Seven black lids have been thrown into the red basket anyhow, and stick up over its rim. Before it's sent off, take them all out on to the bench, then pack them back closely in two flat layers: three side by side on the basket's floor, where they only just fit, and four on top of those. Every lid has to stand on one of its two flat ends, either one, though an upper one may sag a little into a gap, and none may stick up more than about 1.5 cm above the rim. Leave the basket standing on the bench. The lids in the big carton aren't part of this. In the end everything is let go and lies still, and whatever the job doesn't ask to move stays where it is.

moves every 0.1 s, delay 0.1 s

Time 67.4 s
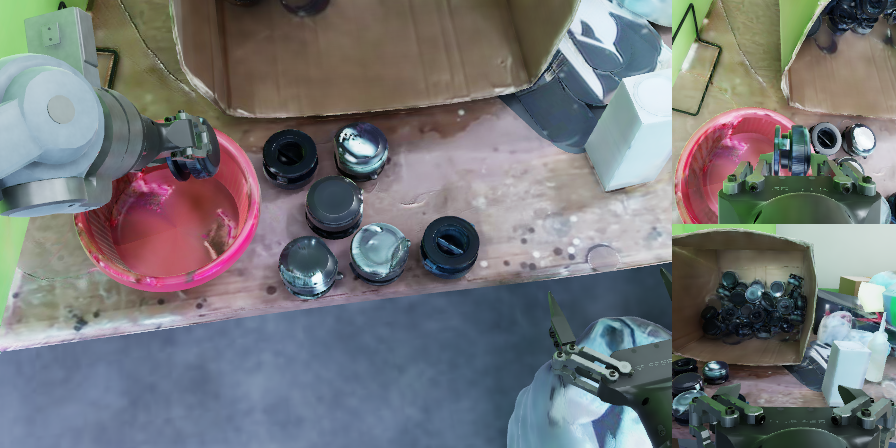C564 R561702339479529593598500522103e587679179 L466706374522588542596473506039e396604278

L499503497
L499503497
L499503498
L499502498
L499501499
hold
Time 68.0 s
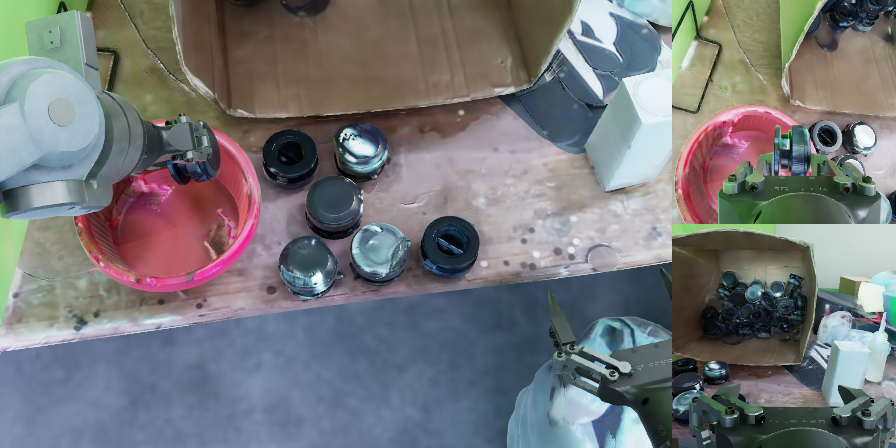C564 R561702339479529593598500522103e587679179 L466706373522588542596473506039e396604278

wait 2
L508500499504504503490
L516500499507509507490
L529501496510515510490
L536499497512519513490
L539500495512520513490
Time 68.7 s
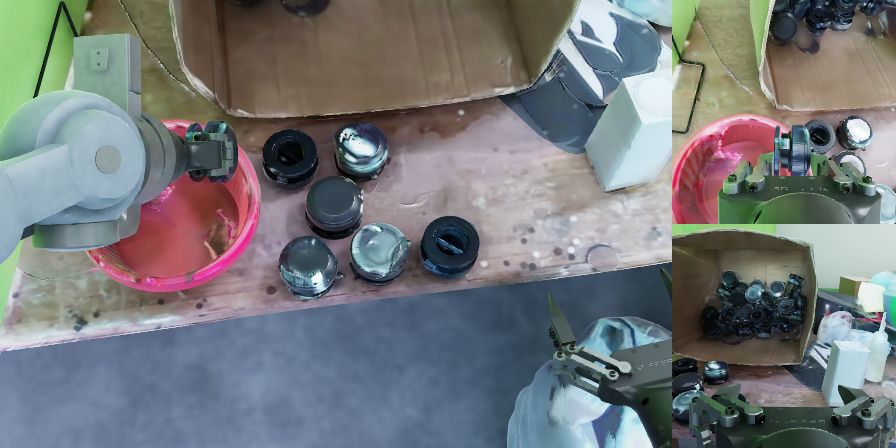C564 R561702339479529593598500522103e587679179 L473707373519585550598485488039e398604280

L538498496513519513490e512504515
L536499495513519514490e513506515
L540500494513519513490
L539501495513519513490
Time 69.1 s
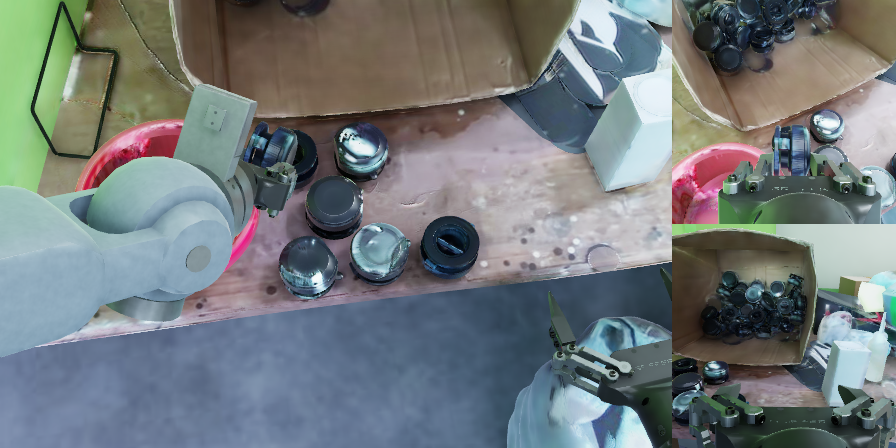C564 R561702339479529593598500522103e587679179 L487706372518577561591510461039e404605286

L536504494512519514490
L536504495512519514490
L536504496513519513490e520508517
L535506496513519513490e520511516
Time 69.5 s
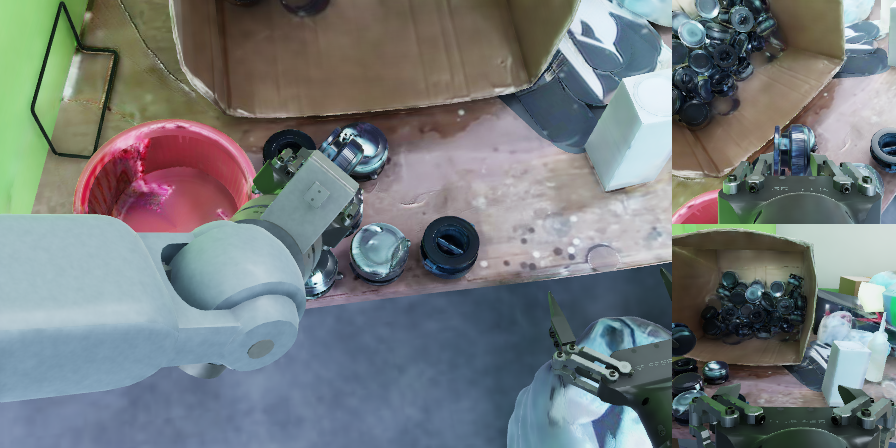C564 R561702339479529593598500522103e587679179 L502706370522567571573537442039e414605294

L534509494512519514490
L535508496513519514490
L534508498513518514490
L533511497513518514490
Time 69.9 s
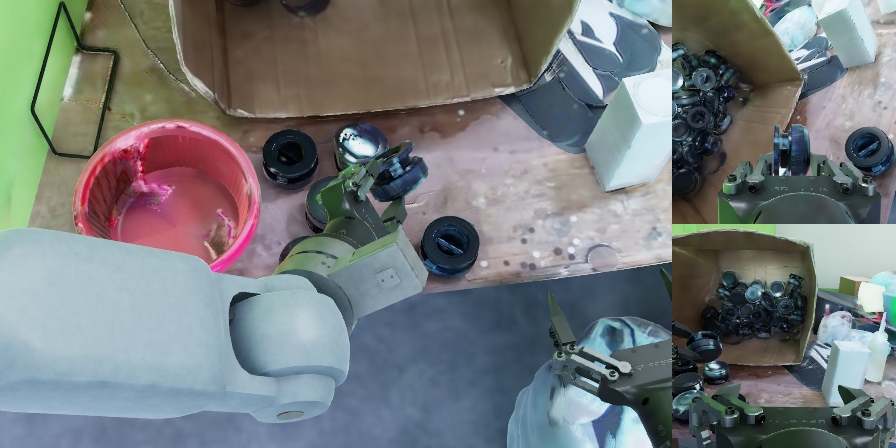C564 R561702339479529593598500522103e587679179 L517709367531557576546561435039e424608301

L533511498513519514490e526512513
L532513498513518515490e523514511
L532513498513518514490
L534512498513519514490
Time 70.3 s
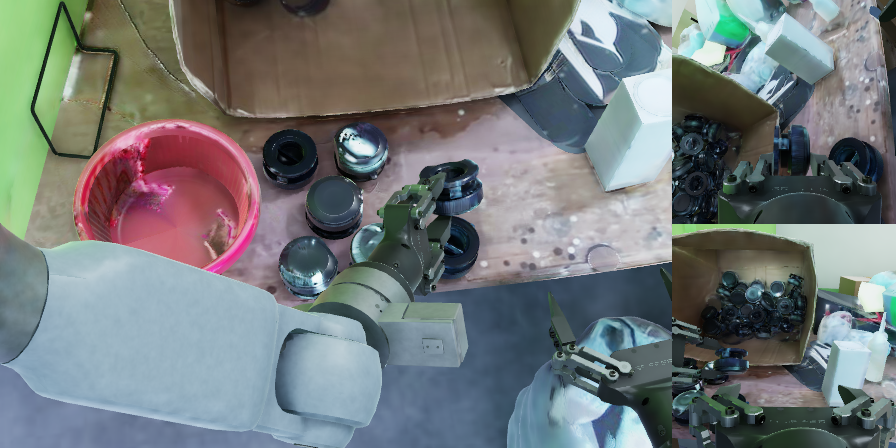C564 R561702339479529593598500522103e587679179 L531713365542548577514580442039e436611306

L532513500513518515490
L533514499513518514490e523515506
L533515499514518514490e518519504
L520528501509511509490
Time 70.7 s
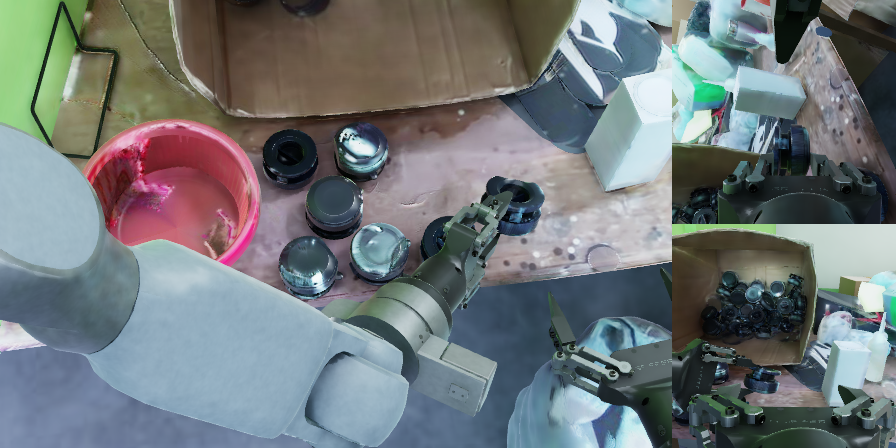C564 R561702339479529593598500522103e587679179 L545719363554542573482590460039e449615309

L514536501505507505490
L503531501502503503490e497534496
L502517502e487528494
L498507504
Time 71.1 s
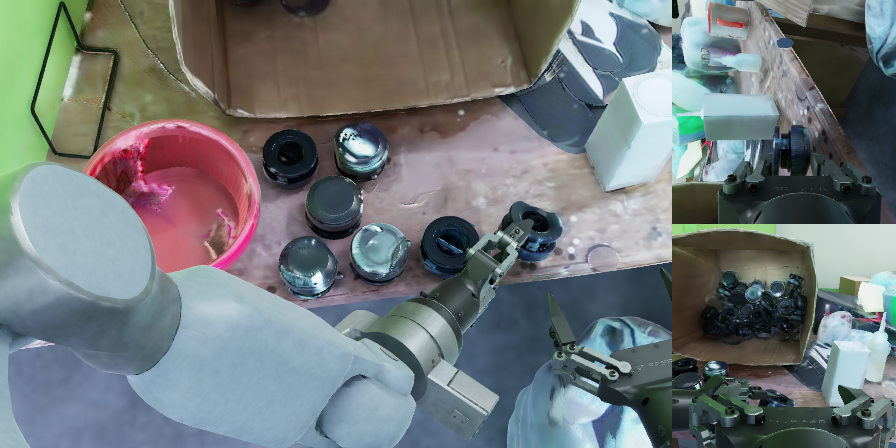C564 R561702339479529593598500522103e587679179 L550731362558541570472591469039e453626309

L501501502
L501499502
L501499501
hold
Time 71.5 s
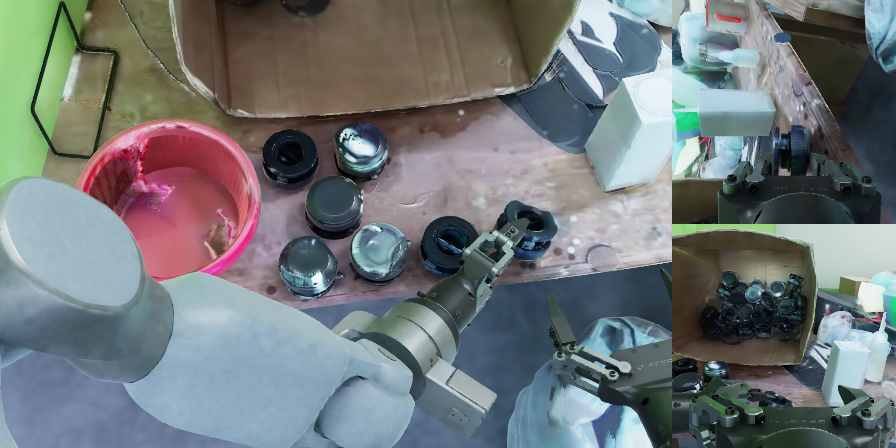C564 R561702339479529593598500522103e587679179 L550732363558541571473591469039e451629308

hold
hold
L501500500500500500516
L500500500500500500516
L500500500500500500513
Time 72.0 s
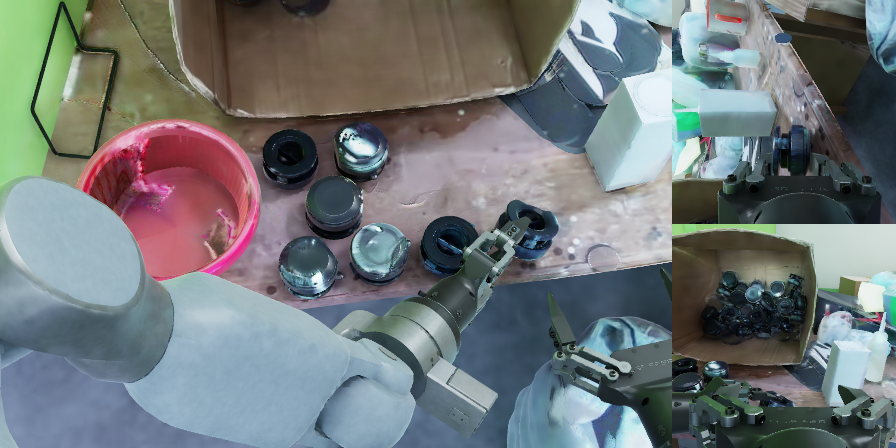C564 R561702339479529593598500522103e587679179 L550732363558541570473591469045e451629308

hold
hold
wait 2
L495500493
L490500486
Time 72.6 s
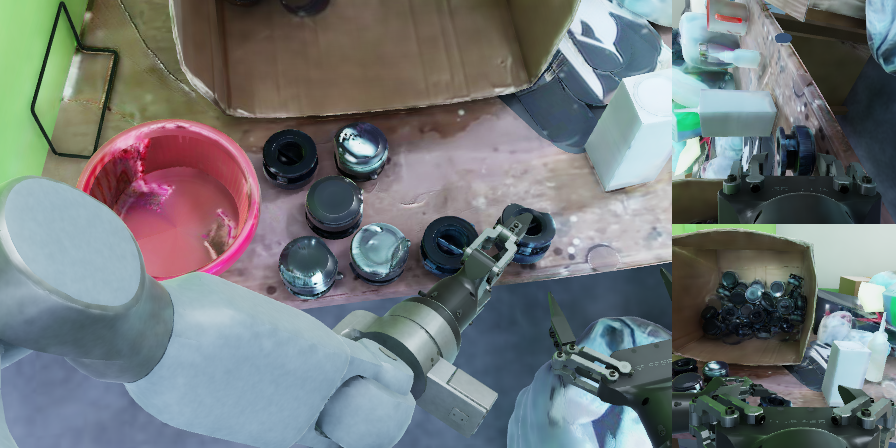C564 R561702339479529593598500522103e587679179 L549732363558541571473591469054e450628308

L484492478
L481482473e467492493
L487480481491494497500e466491491
L494484489481487493500
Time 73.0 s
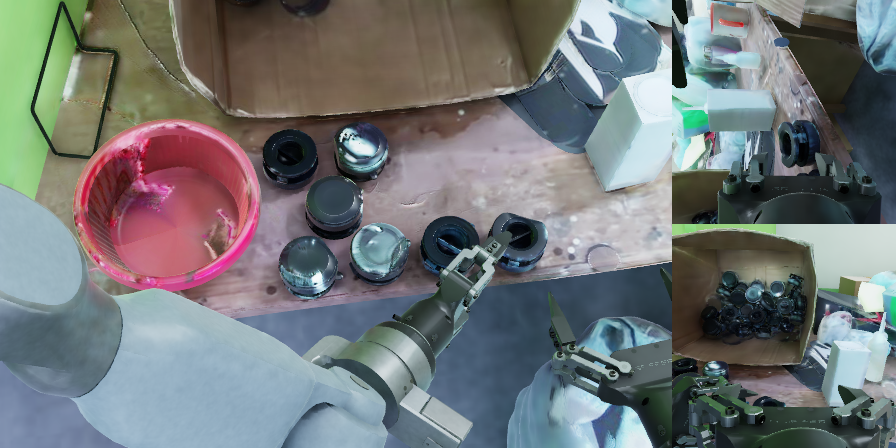C564 R561702339479529593598500522103e587679179 L542728355556543571474590466054e442627307

L504483497480486490528
L503491501480486491528
L504495502480486491519
L505495504480485491505
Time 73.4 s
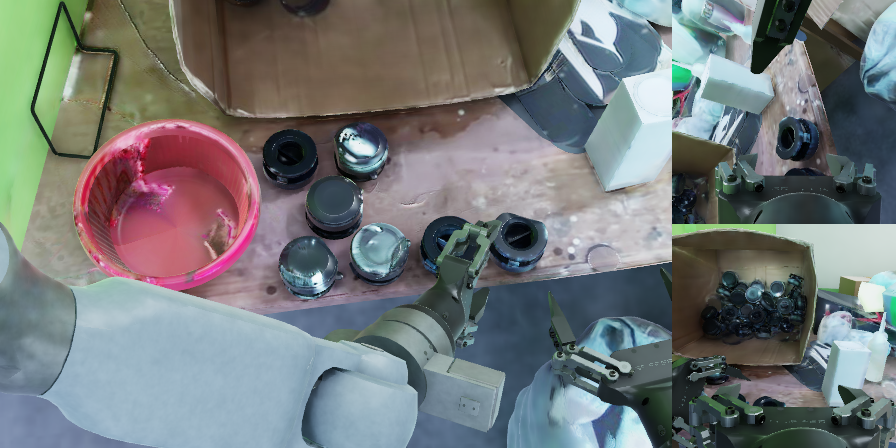C564 R561702339479529593598500522103e587679179 L542724354547559566493577436079e435624305

L503498505479485492500e501494501
L503498507479485492500e505491503
L504495510481485492500
L504496510481485492500
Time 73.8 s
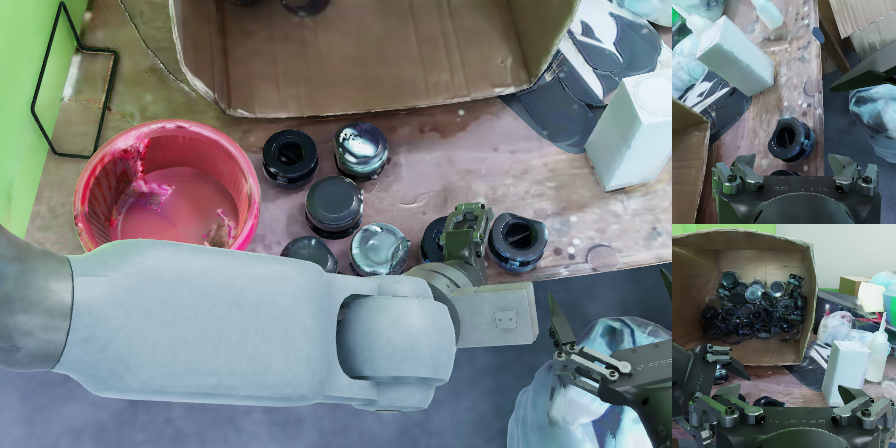C564 R561702339479529593598500522103e587679179 L543724355540574554517552416081e435623305

L503499509480484492500
L503499509480484492500e510490505
L504499508480485492500e512486506
L501497512482486493500
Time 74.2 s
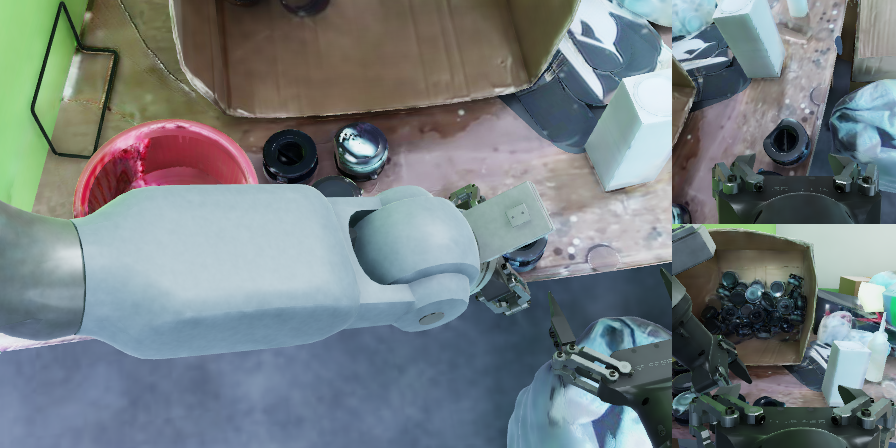C564 R561702339479529593598500522103e587679179 L545724356538585537541521411081e436623306

L499498511486488495500
L500499508490491496500e509490504
L502500502494496498500e508488504
L498499505
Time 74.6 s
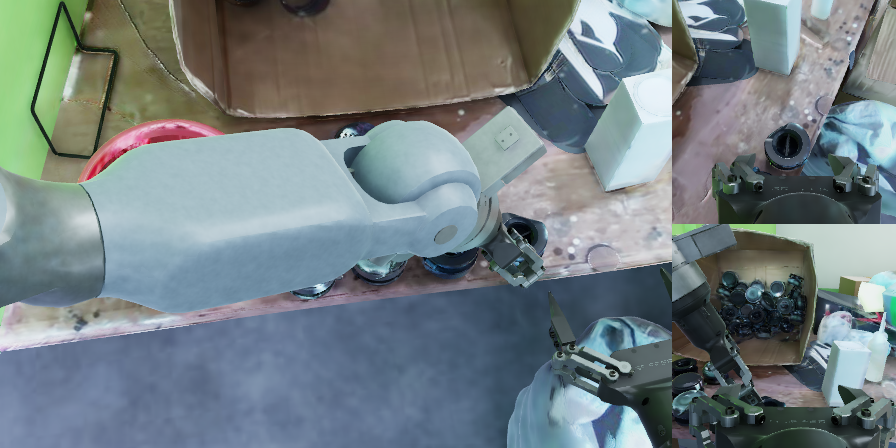C564 R561702339479529593598500522103e587679179 L546724359540588526554500416081e439621307

L499500501
L500500500
hold
L502511501
L505521502
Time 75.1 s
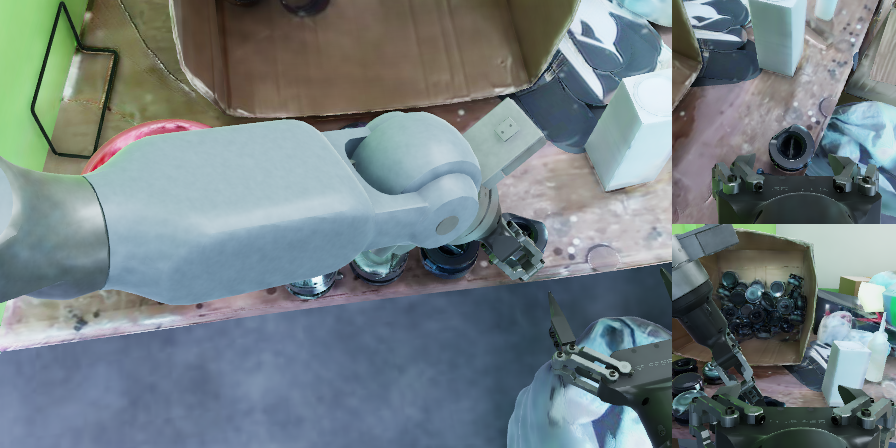C564 R561702339479529593598500522103e587679179 L546724360539588526554500416081e441620307

L508529504
L509529507e522508505
L507522508e519503505
L503515507
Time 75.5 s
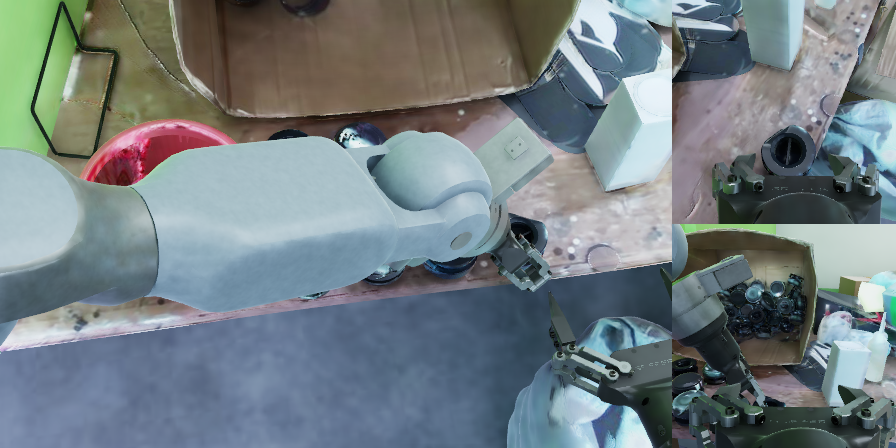C564 R561702339479529593598500522103e587679179 L550734361539588525554500416081e447624308

L501507505
L500504501
L500501501501500500465
L500501500501500500465
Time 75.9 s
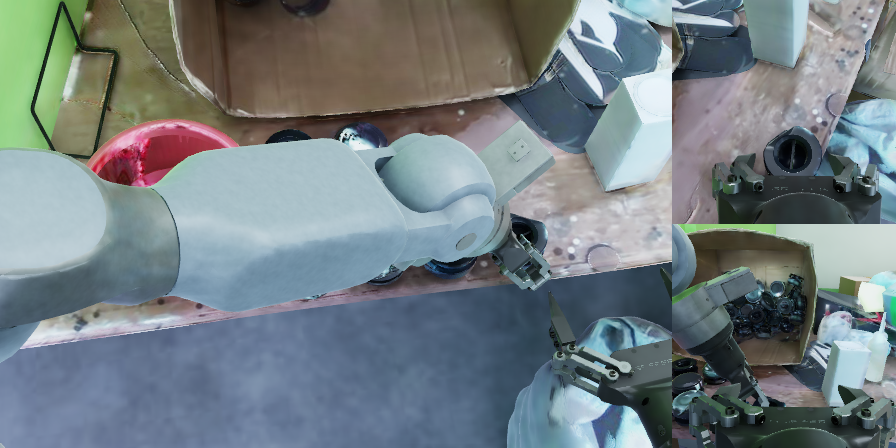C564 R561702339479529593598500522103e587679179 L550737362539588526555500416076e450625309

L500501499500500500475
L499501499500500500487
L499501499500500500487
L499501499500500500487
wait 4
L499488500
L499475500
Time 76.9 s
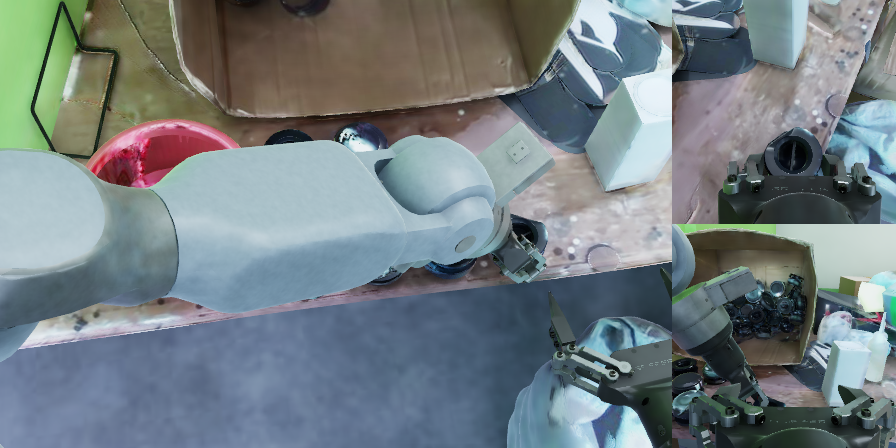C564 R561702339479529593598500522103e587679179 L550736362539588526554500416060e449624308

L485462504501490499490
L471457505501481499490
L459470501500477499490e467483491
L459480500500475499490e472488490
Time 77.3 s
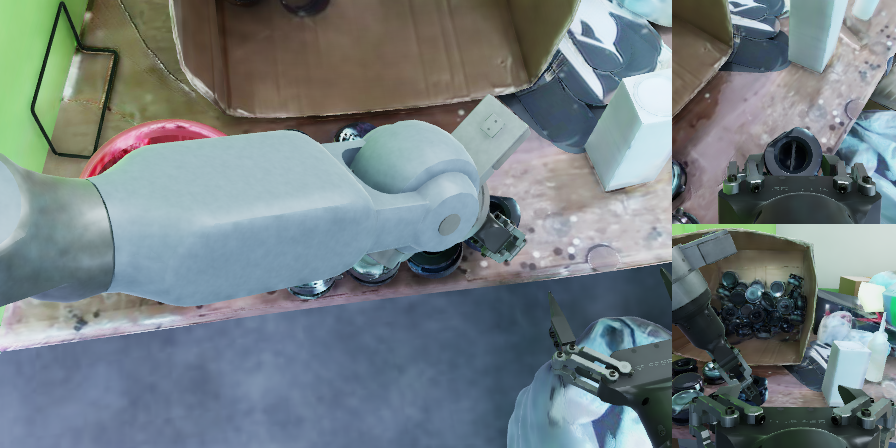C564 R561702339479529593598500522103e587679179 L540725364533589533570500429060e439619307

L454487500500474500490
L455486500501474499490
L455486501501473499490
L455488500500473499490
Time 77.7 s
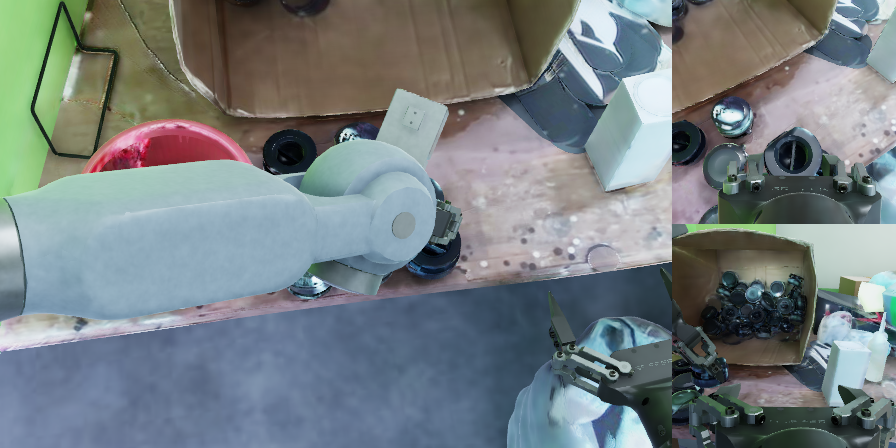C564 R561702339479529593598500522103e587679179 L519720365517588543592501462060e428618303

L455488502500473499490
L454489502501473499490e481514488
L454491503501473499490e483516488
L454495501500473499490
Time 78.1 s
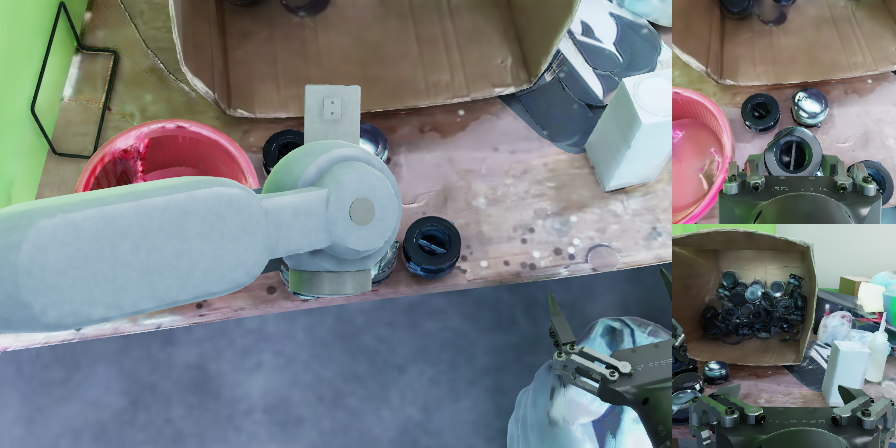C564 R561702339479529593598500522103e587679179 L498716367498588547600501502060e420620299

L453494503500472499490
L451494505501472499490
L451496505501472499490
L451497504501472500490
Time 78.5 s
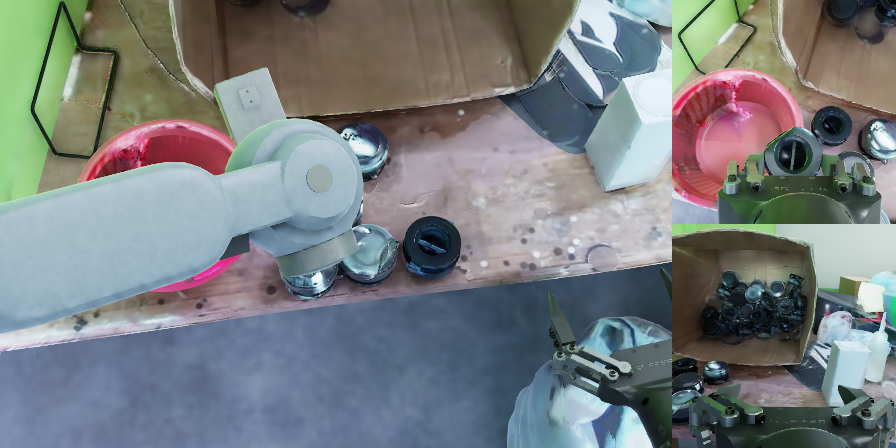C564 R561702339479529593598500522103e587679179 L477715368480588542591501541060e416623295

L450497505501472500490
L450497505501471499490
L451502505501472499490
L454508505500474500490
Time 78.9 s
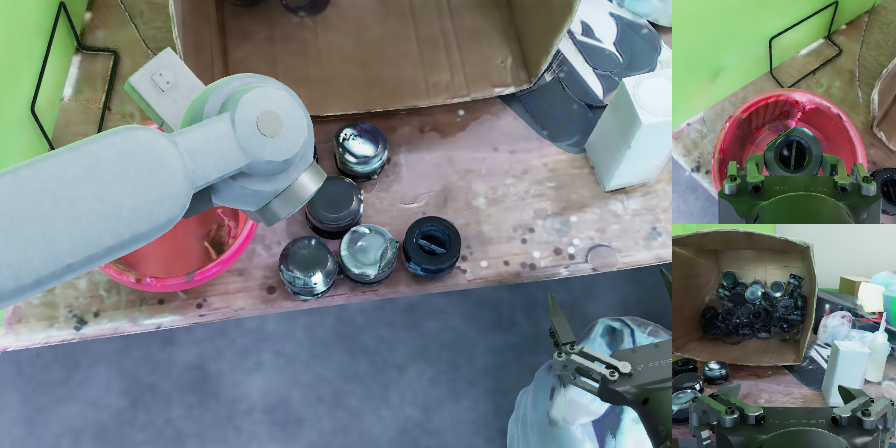C564 R561702339479529593598500522103e587679179 L457716369465588531567500574060e414624294

L473515503500485500490
L492519504501495500490
L502512503
L501503502e501497502
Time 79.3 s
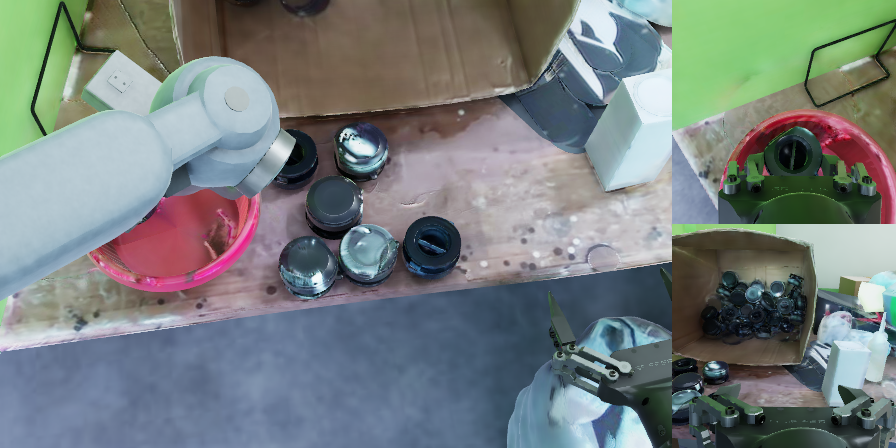C564 R561702339479529593598500522103e587679179 L447722370460588524553501585060e414628294

L500496504
L501496504
L502496504
L502497503
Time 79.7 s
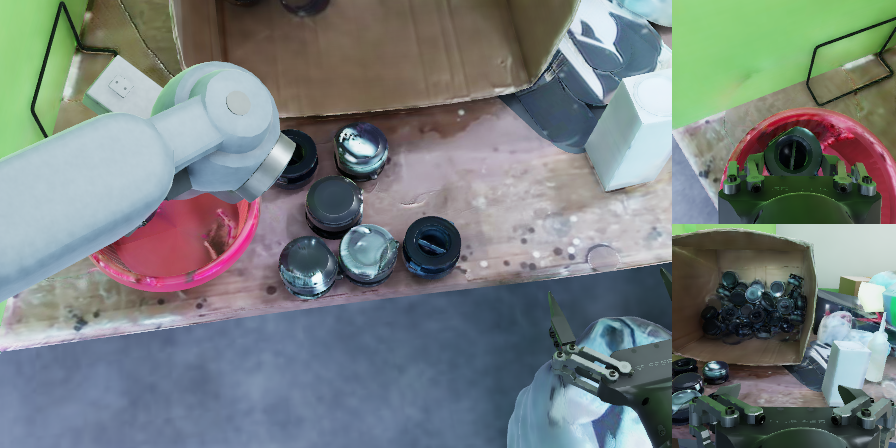C564 R561702339479529593598500522103e587679179 L447723370459588524553501585060e415627294

L502497503
L501498502
L501499502
hold
hold
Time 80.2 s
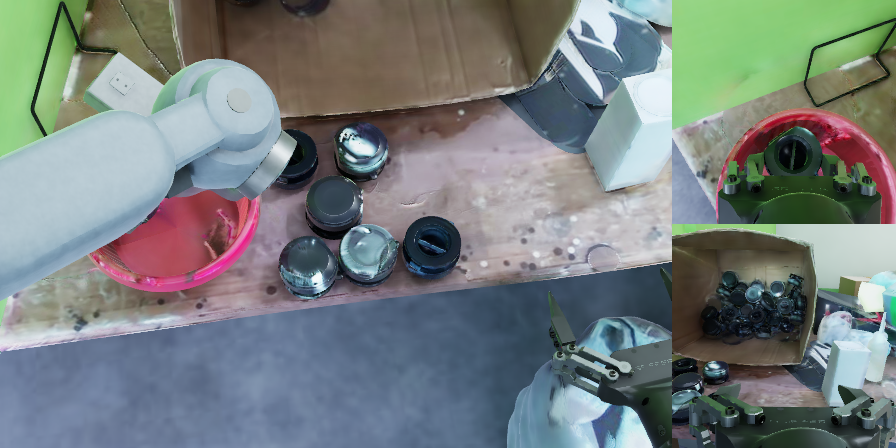C564 R561702339479529593598500522103e587679179 L447722370460588525553500585060e415627294

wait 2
L500506501
L501513501
L501520499
L499523498
L498523497
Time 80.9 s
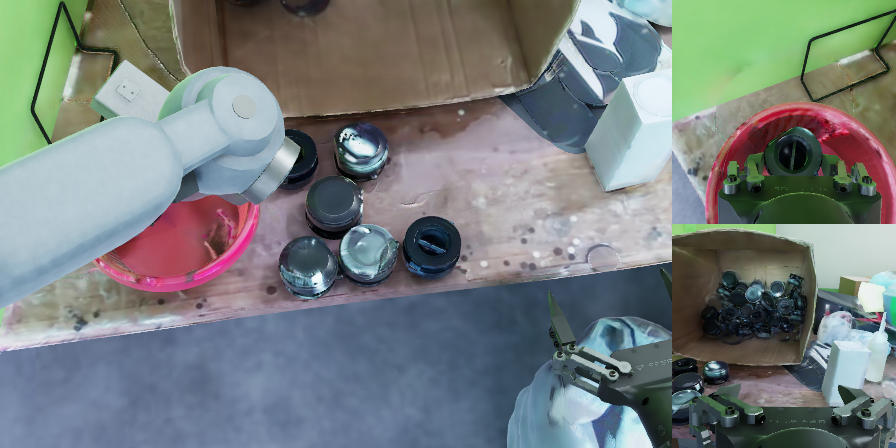C564 R561702339479529593598500522103e587679179 L448727371460588525553500585060e416630295

L499521497
L500517498
L499514498
L498508498
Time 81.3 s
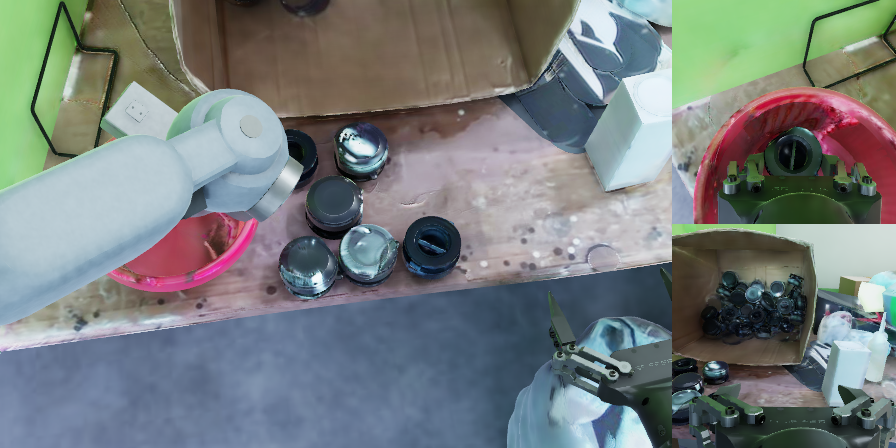C564 R561702339479529593598500522103e587679179 L448734371460588525553500585060e418633295

L499504498
L499502499
L499502499
L499502499
L499502499
L499502498
hold
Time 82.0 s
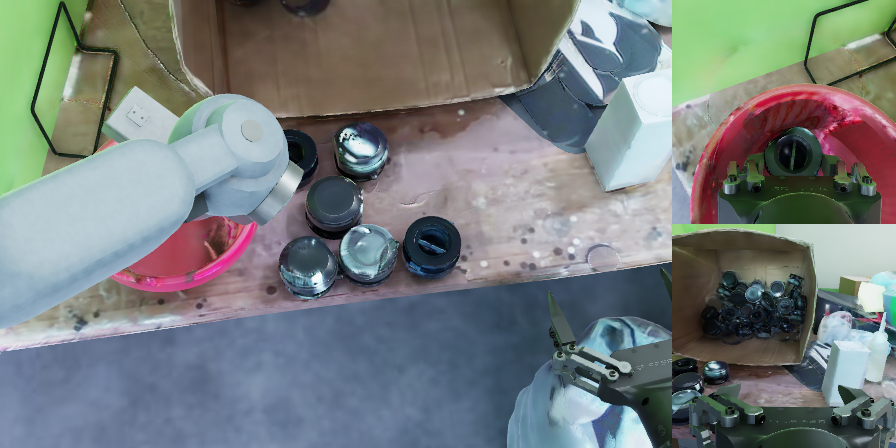C564 R561702339479529593598500522103e587679179 L448735371460588525553500585060e419634295

hold
hold
hold
L500500500500501499514
L500500500500501499509
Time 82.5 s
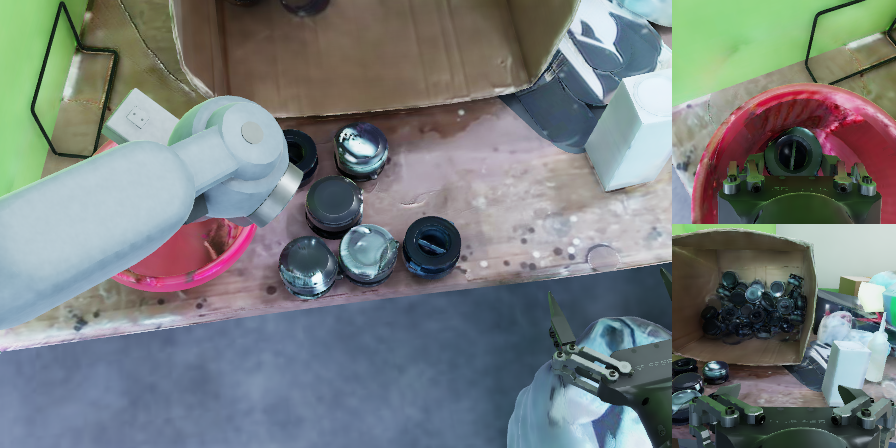C564 R561702339479529593598500522103e587679179 L448736371460588525553500585061e419634295

L500500500499500500506
hold
hold
hold
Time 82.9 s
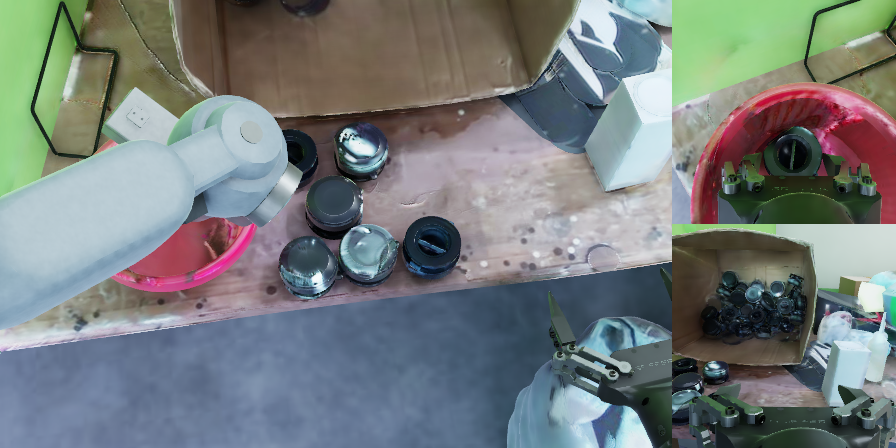C564 R561702339479529593598500522103e587679179 L448736371460588525553500585068e418634295

L503487498
L507474496
L519465499500511500500
L528464498498522500500
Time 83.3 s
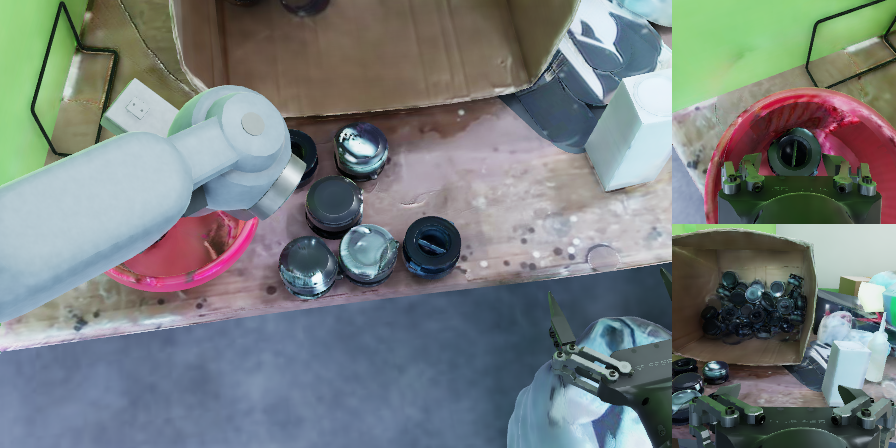C564 R561702339479529593598500522103e587679179 L450729369461589525555501583068e417631295

L530474497496527501500
L529482498496528502500
L527487498496528502500
L527486498496529502500
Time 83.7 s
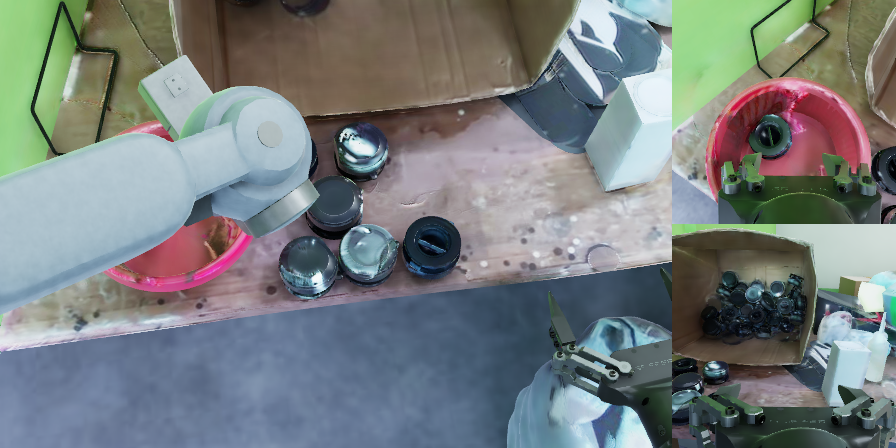C564 R561702339479529593598500522103e587679179 L462720368470590533582506557068e414623294

L527485499496528502500
L527486499496528501500
L526487499497528501500
L525489498496527502500
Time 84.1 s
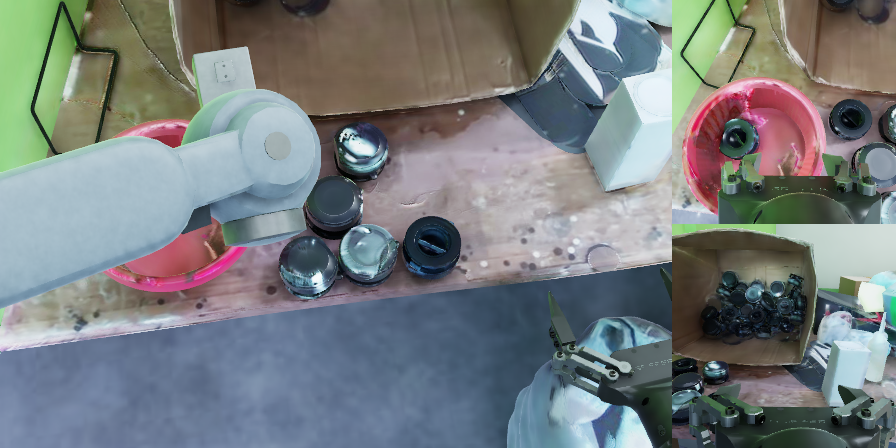C564 R561702339479529593598500522103e587679179 L473714367483591537598511518068e413618294

L527492498496528502500
L527493500497528501500
L525496498496527502500
L525497498496527502500
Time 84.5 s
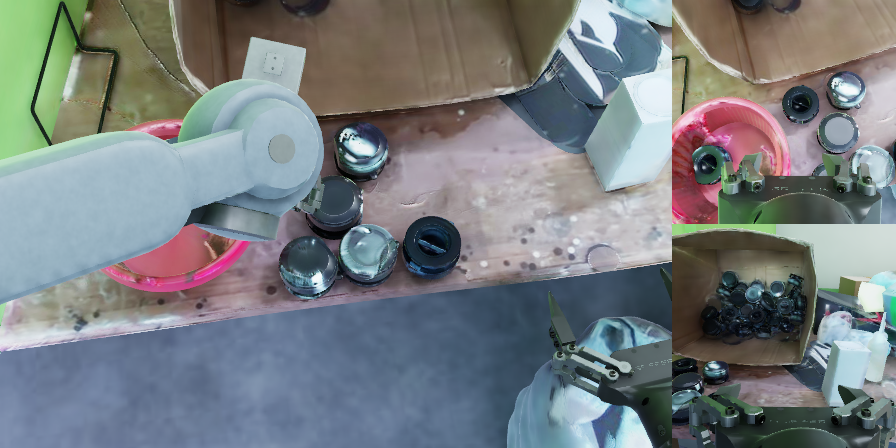C564 R561702339479529593598500522103e587679179 L486711365498593536595513471068e415610295

L526499499496528502514e522457512
L524502499496527502514e537432516
L519500503497527504510
L518502504497527503500
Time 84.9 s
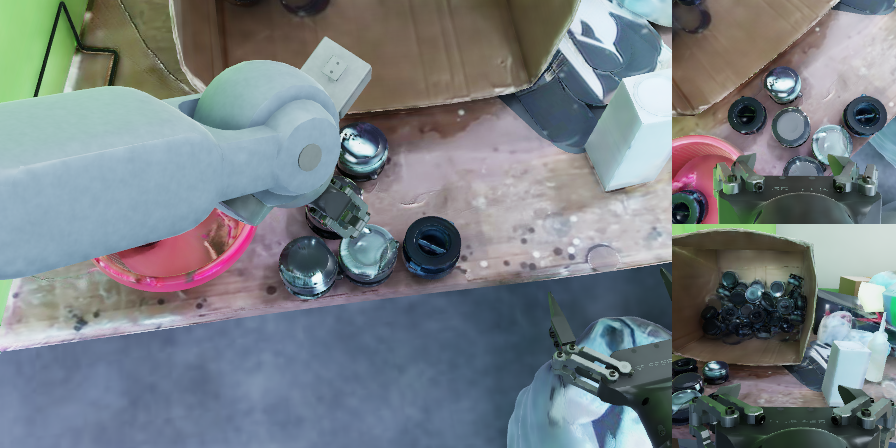C564 R561702339479529593598500522103e587679179 L497712363510595529578511438080e423597298

L520507501496527503500e537476511
L520508501496526503500e536485511
L521509503497526502500
L521510504497526502500
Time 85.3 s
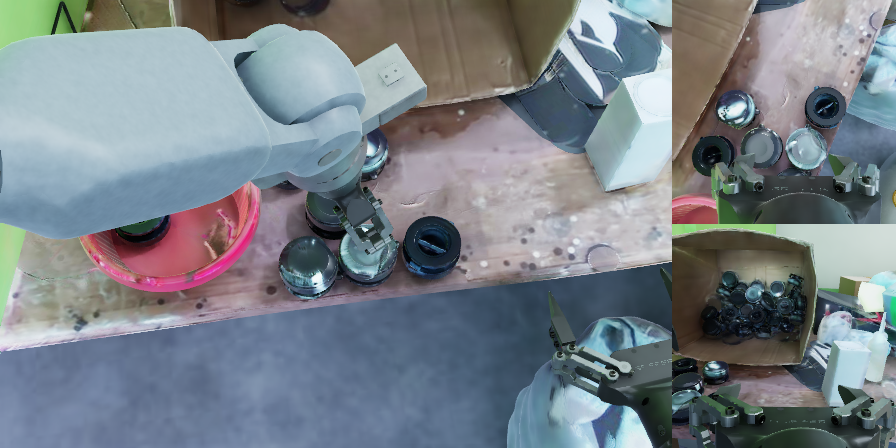C564 R561702339479529593598500522103e587679179 L507715361516597518546508411082e438588303

L523512502496527502500e539501512
L524512501496527502500e539506511
L521511503497526502500
L522512503497525502500
